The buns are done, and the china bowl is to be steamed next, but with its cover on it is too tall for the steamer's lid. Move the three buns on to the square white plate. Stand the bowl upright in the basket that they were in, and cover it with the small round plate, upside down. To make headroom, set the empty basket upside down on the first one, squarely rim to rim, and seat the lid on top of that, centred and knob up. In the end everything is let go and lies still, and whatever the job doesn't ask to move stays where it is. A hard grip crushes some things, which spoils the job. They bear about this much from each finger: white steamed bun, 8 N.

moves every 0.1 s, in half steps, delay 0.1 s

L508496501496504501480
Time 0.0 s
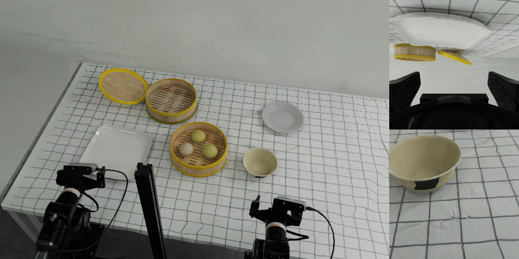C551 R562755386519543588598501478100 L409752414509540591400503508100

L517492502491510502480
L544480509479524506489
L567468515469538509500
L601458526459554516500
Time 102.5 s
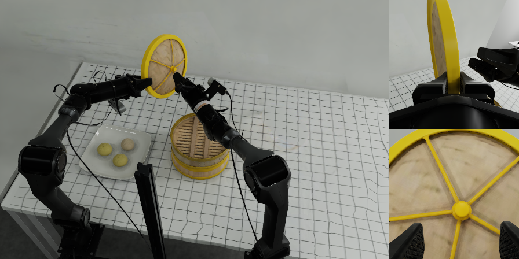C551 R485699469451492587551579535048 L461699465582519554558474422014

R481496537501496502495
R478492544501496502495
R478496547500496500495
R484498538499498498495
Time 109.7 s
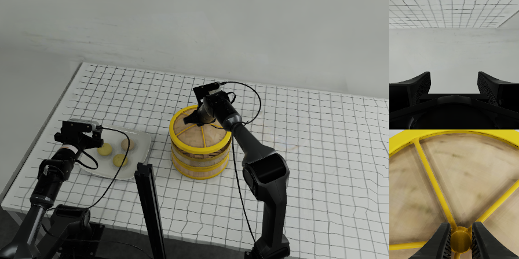C551 R502733451482587546593500537014 L414717431514533594401498515069

hold
hold
hold
hold
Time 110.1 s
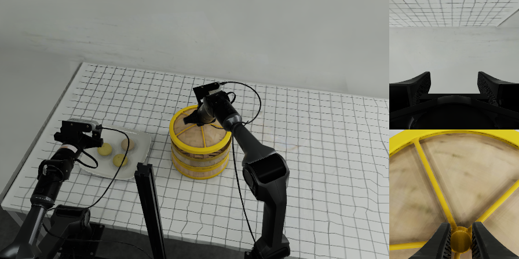C551 R502733451482587546593500537014 L414717431514532594401498515069

hold
hold
hold
hold
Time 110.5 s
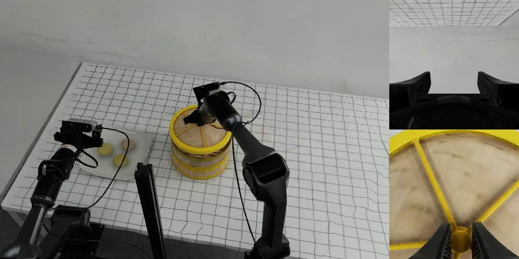C551 R502733451482587546593500537014 L414717431514532594401498515069

hold
R500504500
R500508500
R501518502502500499490
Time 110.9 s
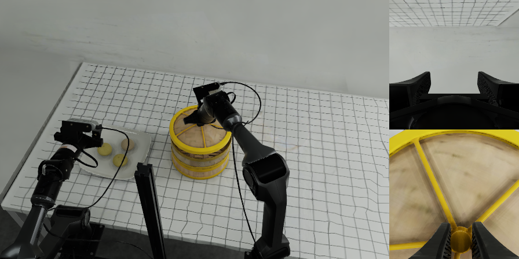C551 R502733451482587546593500537014 L414717431514532594401498515069

R502524503
R499526506
R498522507507500502490
R498512507507500502490
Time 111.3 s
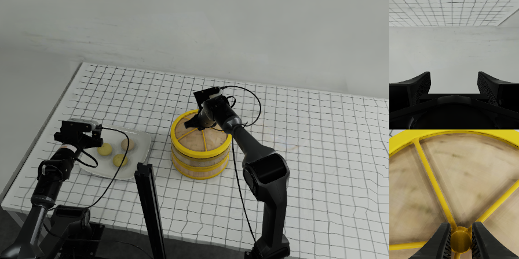C551 R503739450483587545593499536014 L414717431514532594401498515069

R496506508507500502490
R498502507
R496500505
R496500505
